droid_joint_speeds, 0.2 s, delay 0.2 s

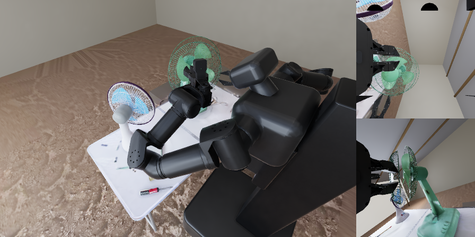R joints 66 -49 -42 -108 -167 49 20, 351 -369 339, 83 53 17, -11 46 -88, 36. L joints -58 36 -52 -148 93 35 70, 396 -78 502, 81 -56 -14, -57 -82 0, 17. Camera -74 558 945, 46 -53 -71, -76 -65 0

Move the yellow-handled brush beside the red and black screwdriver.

[-0.48, 0.08, 0.27, 0.26, 1.11, 0.23, 0.52, 1.00, 0.18, 0.36, 0.14, -0.14, -0.07, -0.11, -0.04, 0.77]
